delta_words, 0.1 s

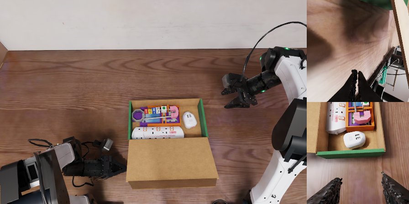R 259 666 388, -64 77 -3, -2 1 100, 50. L -116 770 166, 84 53 8, 53 -85 0, 0. Camera 818, -1 87 50, 100 1 0

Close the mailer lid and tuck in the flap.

R right 0 tipaway 0 open 1 L right 28 up 31 away 5 tipnear 4 ccw 3 tipright 3
